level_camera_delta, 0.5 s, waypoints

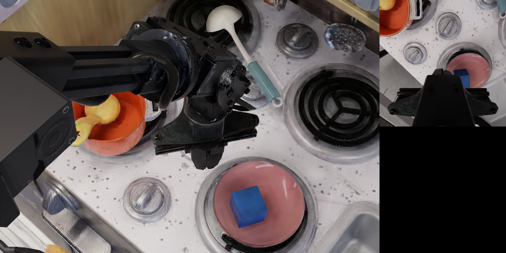R 14 565 274, 0 100 2, 98 0 20, 0. Camera 667, 0 88 47, 100 0 0

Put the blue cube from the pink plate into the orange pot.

R538523468498489500556
